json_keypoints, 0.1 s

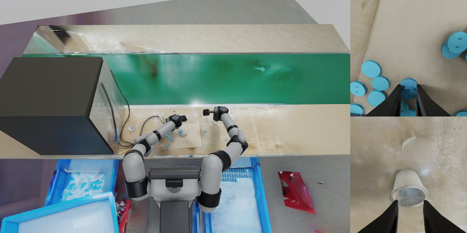R 556 -308 54, 10 -3 -99, 99 -9 10, 26. L 492 18 14, 0 0 -100, -91 -42 0, 16. Camera -193 -5 1337, 51 0 -86, 0 -100 0
{"right": {"points": [544.4, -304.2, 173.1, 533.6, -305.4, 51.4, 579.0, -309.7, 56.1]}, "left": {"points": [491.2, 18.6, 134.0, 475.3, 11.0, 14.0, 507.7, 25.9, 14.1]}}

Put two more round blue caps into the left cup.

{"right": {"points": [544.3, -303.9, 173.1, 533.2, -305.1, 51.3, 579.2, -309.5, 56.1]}, "left": {"points": [491.0, 18.6, 134.0, 479.0, 12.8, 14.0, 503.6, 24.2, 14.0]}}
